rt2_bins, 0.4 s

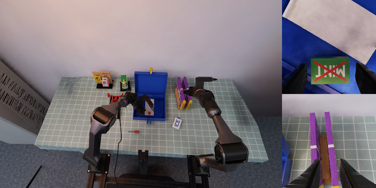R 391 -264 228, 68 1 -74, 0 -100 -1, 23. L 352 54 31, 13 -23 -96, -87 -49 0, 59. Camera -126 20 1053, 50 3 -86, 2 -100 -2

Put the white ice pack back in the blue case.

0 128 128 128 128 128 128 196 125 126 154 127 128 129 88
